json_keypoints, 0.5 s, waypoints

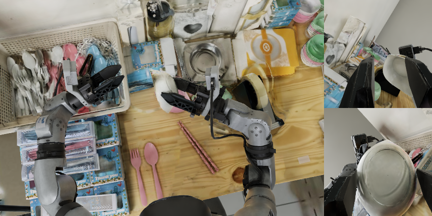R 338 -37 192, 52 85 10, 65 -32 -69, 69. L 388 73 213, 28 -92 27, -84 -10 53, 35. Camera 106 23 907, 25 -5 -97, -18 -98 0
{"right": {"points": [275.3, -138.8, 181.0, 309.1, -22.7, 223.2, 366.8, -51.4, 161.8]}, "left": {"points": [354.7, 183.4, 180.9, 364.9, 70.0, 227.7, 411.6, 75.7, 198.5]}}

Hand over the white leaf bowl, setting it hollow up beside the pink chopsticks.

{"right": {"points": [287.5, -126.5, 205.1, 311.4, -25.8, 278.6, 369.0, -30.3, 219.4]}, "left": {"points": [360.4, 148.7, 177.5, 353.1, 50.5, 251.5, 401.5, 42.7, 224.9]}}
